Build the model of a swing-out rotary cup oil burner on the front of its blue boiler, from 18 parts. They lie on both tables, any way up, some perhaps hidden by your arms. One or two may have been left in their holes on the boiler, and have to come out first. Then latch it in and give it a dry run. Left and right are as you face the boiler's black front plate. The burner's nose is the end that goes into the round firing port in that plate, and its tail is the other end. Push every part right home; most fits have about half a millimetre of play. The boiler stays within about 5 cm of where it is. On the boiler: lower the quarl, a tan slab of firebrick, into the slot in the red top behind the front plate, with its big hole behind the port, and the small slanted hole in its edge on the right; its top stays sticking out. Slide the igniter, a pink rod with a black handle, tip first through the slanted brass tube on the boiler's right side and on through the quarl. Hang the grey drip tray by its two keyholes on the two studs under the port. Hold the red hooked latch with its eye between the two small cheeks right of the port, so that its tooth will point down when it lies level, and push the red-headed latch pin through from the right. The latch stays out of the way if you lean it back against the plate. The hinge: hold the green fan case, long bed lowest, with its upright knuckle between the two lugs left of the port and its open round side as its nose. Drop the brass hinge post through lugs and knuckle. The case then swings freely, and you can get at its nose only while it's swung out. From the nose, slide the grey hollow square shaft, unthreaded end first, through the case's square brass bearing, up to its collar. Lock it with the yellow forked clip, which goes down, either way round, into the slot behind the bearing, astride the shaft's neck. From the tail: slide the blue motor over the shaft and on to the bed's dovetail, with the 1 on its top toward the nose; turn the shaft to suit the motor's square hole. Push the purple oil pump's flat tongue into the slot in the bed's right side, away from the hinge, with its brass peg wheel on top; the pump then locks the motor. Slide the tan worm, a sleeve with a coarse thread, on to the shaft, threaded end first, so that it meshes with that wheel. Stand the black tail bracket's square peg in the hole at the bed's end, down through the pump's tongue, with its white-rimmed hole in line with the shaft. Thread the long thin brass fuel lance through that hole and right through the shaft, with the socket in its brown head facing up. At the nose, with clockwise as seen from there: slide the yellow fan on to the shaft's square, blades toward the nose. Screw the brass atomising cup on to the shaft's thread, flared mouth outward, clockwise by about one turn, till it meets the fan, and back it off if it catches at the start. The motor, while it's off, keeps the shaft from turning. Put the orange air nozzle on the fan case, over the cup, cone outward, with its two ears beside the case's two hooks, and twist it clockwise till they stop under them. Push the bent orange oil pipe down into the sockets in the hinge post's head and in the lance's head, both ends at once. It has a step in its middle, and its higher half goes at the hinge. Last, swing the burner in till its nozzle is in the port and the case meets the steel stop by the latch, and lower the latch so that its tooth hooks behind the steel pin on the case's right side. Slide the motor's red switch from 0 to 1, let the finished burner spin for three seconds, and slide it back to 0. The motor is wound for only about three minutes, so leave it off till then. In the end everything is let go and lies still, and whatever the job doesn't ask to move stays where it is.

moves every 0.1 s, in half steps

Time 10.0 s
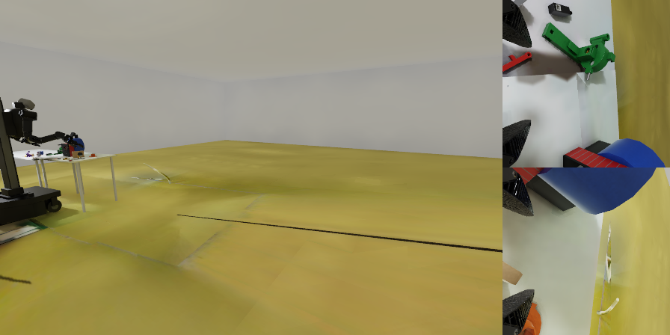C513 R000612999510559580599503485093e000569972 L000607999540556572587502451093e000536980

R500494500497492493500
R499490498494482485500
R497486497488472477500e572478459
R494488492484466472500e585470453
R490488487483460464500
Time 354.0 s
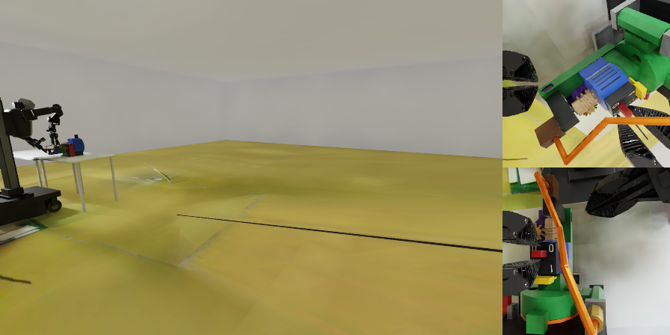C513 R000601999500600501546499589018e000483999 L000623999582554483523441422003e000542999

hold
hold
hold
hold
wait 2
R500484500
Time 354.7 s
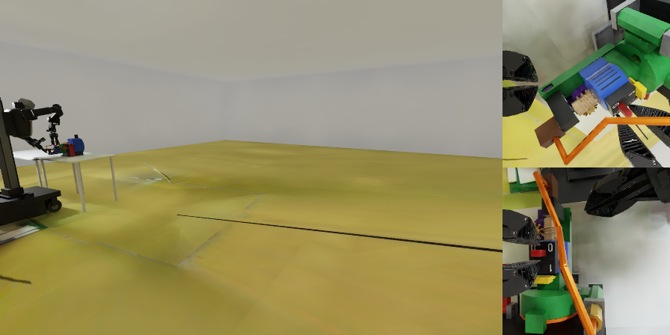C513 R000601999499600502546499589019e000483999 L000623999582554483523441422003e000542999

R500466500
R501456502
R499454503
R498450501
R499444503
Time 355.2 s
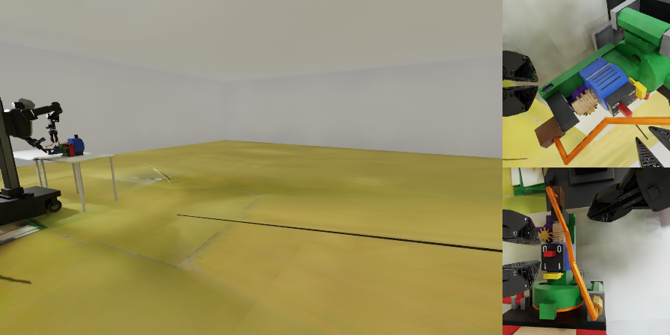C513 R000590999499600501546499589019e000475999 L000623999582554483523441422003e000542999

R499440503
R499440503
R499440503
R500440504
R500464504
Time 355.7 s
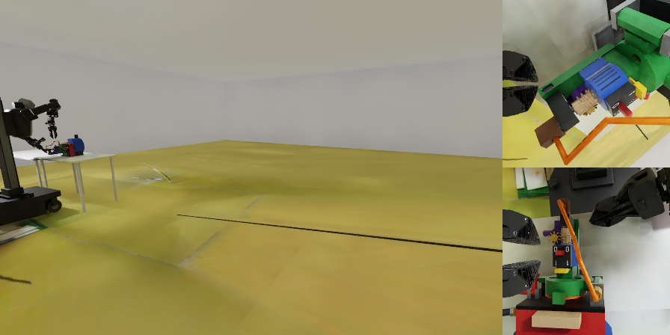C513 R000576999499600502546499589019e000467999 L000623999582554483523441422003e000542999

R499488503
hold
hold
hold
hold
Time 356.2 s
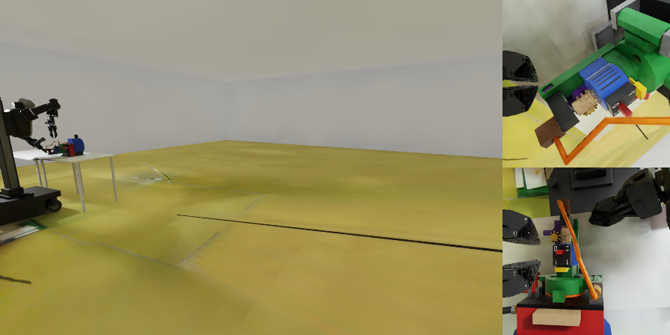C513 R000575999499600502546499589019e000466999 L000623999582554483523441422003e000542999

hold
hold
hold
hold
hold
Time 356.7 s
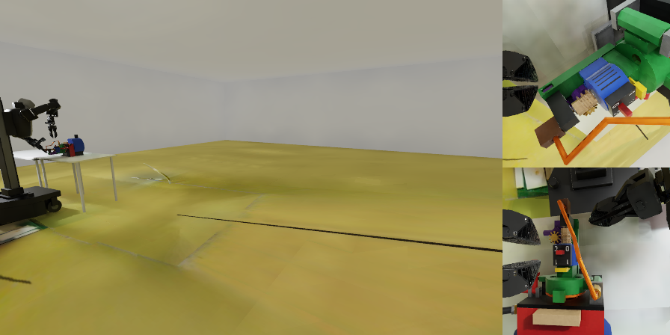C513 R000575999499600502546499589019e000466999 L000623999582554483523441422003e000542999

hold
hold
hold
hold
hold
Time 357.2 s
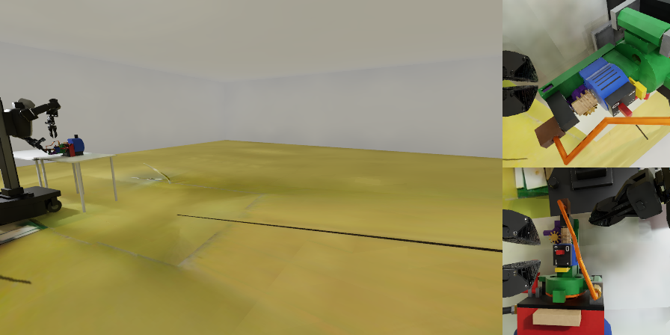C513 R000575999499600502546499589019e000466999 L000623999582554483523441422003e000542999

done
